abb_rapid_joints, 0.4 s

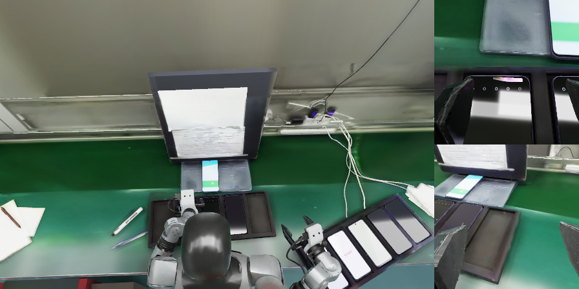R joints 16 -15 -70 -39 24 47 80, 168 -276 171, 88 39 -26, 39 -92 -7, 80. L joints -21 20 -14 -33 -73 61 76, 299 99 59, 77 5 -64, 7 -100 1, 79. Camera -113 -19 1086, 56 1 -83, -1 -100 -2
T_ROB_R: MoveAbsJ [16.4,-14.6,-70.1,-39.3,24.0,47.3,79.6], vmax, fine, tool0;
T_ROB_R: g_MoveTo 79.8;
T_ROB_L: MoveAbsJ [-20.6,20.2,-14.3,-32.6,-72.7,60.6,76.0], vmax, fine, tool0;
T_ROB_L: g_MoveTo 79.1;

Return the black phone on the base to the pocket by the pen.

T_ROB_L: MoveAbsJ [-25.2,16.2,-15.5,-26.3,-66.1,60.0,71.9], vmax, fine, tool0;
T_ROB_L: g_MoveTo 79.8;
